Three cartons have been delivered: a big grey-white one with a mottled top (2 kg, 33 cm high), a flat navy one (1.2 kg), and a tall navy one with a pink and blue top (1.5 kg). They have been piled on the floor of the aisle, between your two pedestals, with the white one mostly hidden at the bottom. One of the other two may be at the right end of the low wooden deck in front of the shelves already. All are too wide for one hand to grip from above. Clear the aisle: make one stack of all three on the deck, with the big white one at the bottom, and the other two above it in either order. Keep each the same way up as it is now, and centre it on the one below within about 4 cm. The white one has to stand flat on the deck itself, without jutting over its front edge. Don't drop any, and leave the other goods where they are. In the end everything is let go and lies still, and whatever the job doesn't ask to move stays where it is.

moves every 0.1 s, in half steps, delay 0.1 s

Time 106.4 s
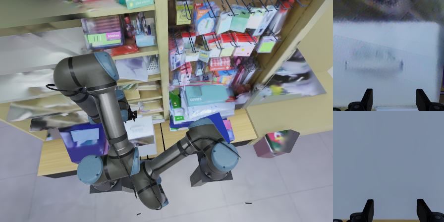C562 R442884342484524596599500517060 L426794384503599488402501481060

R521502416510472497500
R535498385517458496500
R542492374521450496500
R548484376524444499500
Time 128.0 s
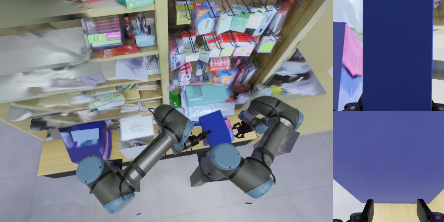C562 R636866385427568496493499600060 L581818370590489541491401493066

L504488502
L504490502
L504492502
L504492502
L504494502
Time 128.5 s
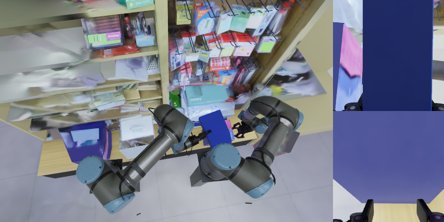C562 R636866385427568496493499600060 L581817370590488541491401493066

L502494500
hold
hold
hold
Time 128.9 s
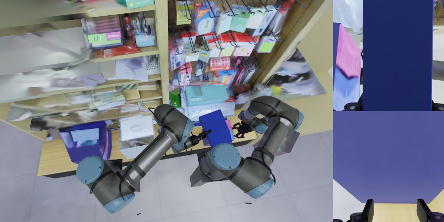C562 R636866385427568496493499600060 L582816370590488541490401492066

hold
L494496503
L474476515500504502490
L447448528500506504490
L417420537499510506490
L396402531497512508490
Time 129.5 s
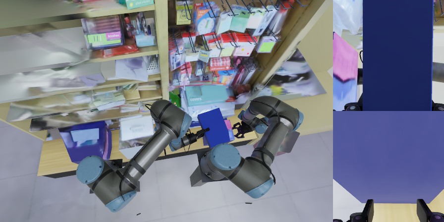C562 R636866385427568496493499600060 L575810373592490539492401493066

L377388521497514510490
L367380501495514508490
L367380481495514506490
L377388464493512505490
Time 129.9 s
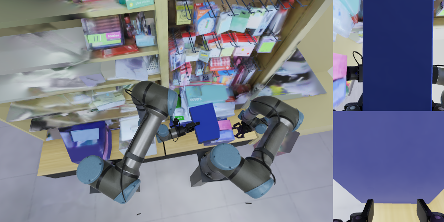C562 R636866385427568496493499600060 L553790375595495530496400496066

L394400458494510503490
L418422459496508504490
L449452470496506502490
L477480485
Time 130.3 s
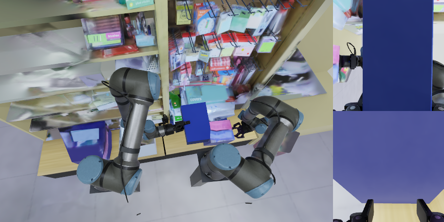C562 R636866385427568496493499600060 L536773368597498524498400499066

L494496497
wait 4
L494502503
L478500514
L455496527
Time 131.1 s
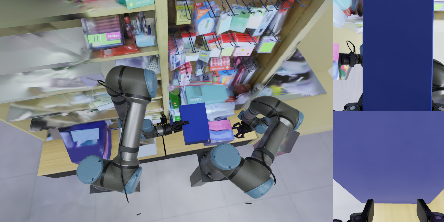C562 R636866385427568496493499600060 L533771368597499523499400500066

L427494540
L404490548
L382490547500502500490
L364488543
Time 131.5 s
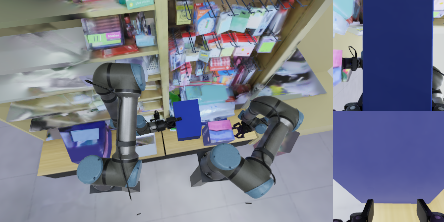C562 R636866385427568496493499600060 L519770375597499523499400500066

L347486536500504500490
L334484526
L326484509
L326484493500502500490
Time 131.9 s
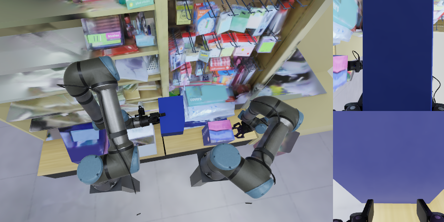C562 R636866385427568496493499600060 L491767381598499521499400500066

L330484475
L337484462498504500490
L353484450
L369486445
